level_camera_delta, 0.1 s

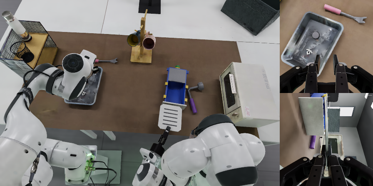R 174 947 204, 50 7 87, 3 -100 6, 5. L -279 793 472, -16 90 41, 93 0 37, 30. Camera 1045, 1 91 41, 100 -1 0

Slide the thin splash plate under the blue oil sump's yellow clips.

R519495514499501499495 L500500500500500500501
